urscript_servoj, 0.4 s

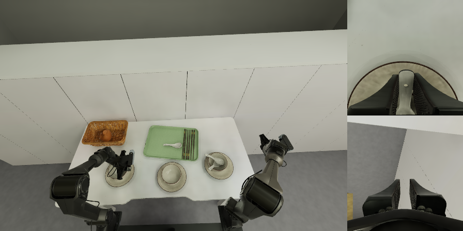R joints -41 79 -56 1 40 37, 262 -537 211, 38 -32 -87, 92 23 32, 14. L joints 0 91 -42 -23 44 104, 254 239 86, 4 -28 -96, -100 -1 -4, 15. Camera -115 -40 987, 65 0 -76, -4 -100 -3
servoj([-0.7218, 1.3797, -0.9766, 0.0258, 0.6925, 0.6386]) # right
rq_move(219) # right
servoj([0.0056, 1.5899, -0.7330, -0.3999, 0.7653, 1.8223]) # left
rq_move(215) # left

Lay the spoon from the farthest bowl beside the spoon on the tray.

rq_move(221) # right
servoj([0.0047, 1.5108, -0.8105, -0.3497, 0.9098, 1.7447]) # left
rq_move(255) # left
